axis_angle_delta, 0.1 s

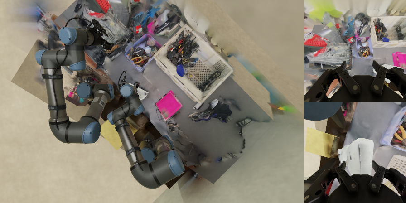R 263 75 169, 8 3 -100, 94 33 9, 88. L 370 383 423, 47 -2 -88, 0 -100 2, 88. Camera 285 -99 1400, 2 2 -100, 72 -70 0

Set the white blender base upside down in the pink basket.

right position: 0.1 -0.1 -0.9; rotation: 0.96 -0.08 -0.27 0.4
